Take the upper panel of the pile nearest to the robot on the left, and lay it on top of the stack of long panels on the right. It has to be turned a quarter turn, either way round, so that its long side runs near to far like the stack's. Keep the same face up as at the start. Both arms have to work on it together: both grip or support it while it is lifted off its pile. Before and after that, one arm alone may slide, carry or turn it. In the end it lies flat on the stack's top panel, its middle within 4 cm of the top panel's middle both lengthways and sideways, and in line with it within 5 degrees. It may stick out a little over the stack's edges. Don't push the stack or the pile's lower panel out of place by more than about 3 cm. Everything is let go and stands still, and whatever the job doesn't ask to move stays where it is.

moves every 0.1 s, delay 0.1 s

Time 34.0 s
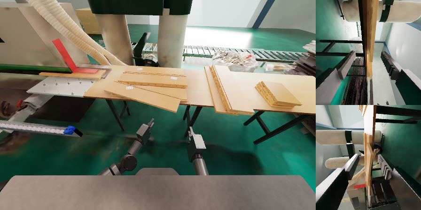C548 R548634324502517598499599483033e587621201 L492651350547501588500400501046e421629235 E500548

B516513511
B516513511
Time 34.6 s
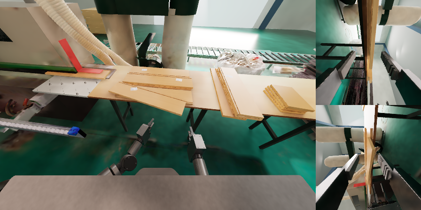C548 R548634324502517598499599483033e587621201 L492651350547501588500400501046e421629235 E500548

B516513511
B516513511
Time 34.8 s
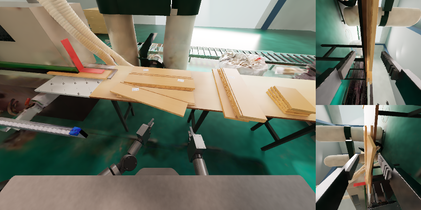C548 R548634324502517598499599483033e587621201 L492651350547501588500400501046e421629235 E500548

B516513511
B516513511
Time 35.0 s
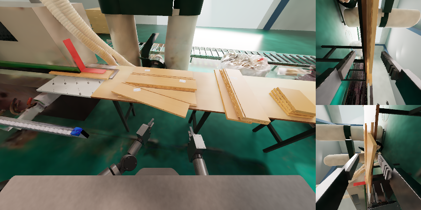C548 R548634324502517598499599483033e587621201 L492651350547501588500400501046e421629235 E500548

B516513511
B517514511
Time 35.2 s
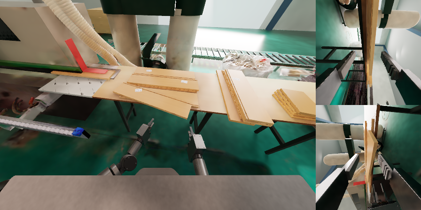C548 R548634324502517598499599483033e587621201 L492651350547501588500400501046e421629235 E500548

B517514511
B517514511
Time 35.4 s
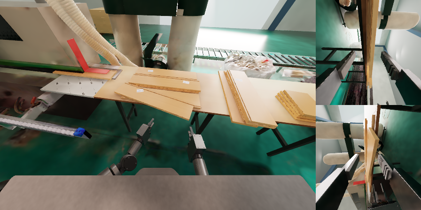C548 R548634324502517598499599483033e587621201 L492651350547501588500400501046e421629235 E500548

B516513511
B516513511
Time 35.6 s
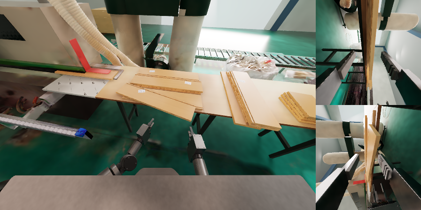C548 R548634324502517598499599483033e587621201 L492651350547501588500400501046e421629235 E500548

B516513511
B516513511
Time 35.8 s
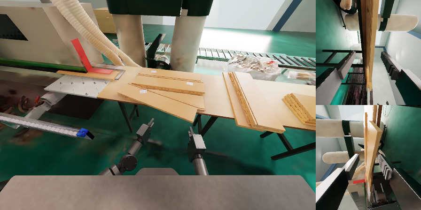C548 R548634324502517598499599483033e587621201 L492651350547501588500400501046e421629235 E500548

B516513511
B516513511
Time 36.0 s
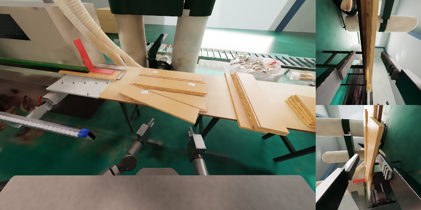C548 R548634324502517598499599483033e587621201 L492651350547501588500400501046e421629235 E500548

B516513511
B517513511
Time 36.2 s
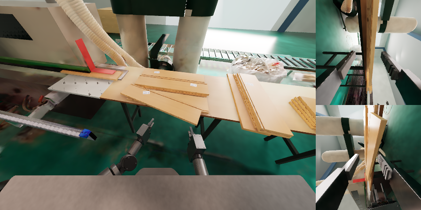C548 R548634324502517598499599483033e587621201 L492651350547501588500400501046e421629235 E500548

B517513511
B517513511
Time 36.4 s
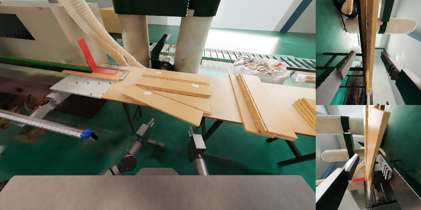C548 R548634324502517598499599483033e587621201 L492651350547501588500400501046e421629235 E500548

B517513511
B516513511
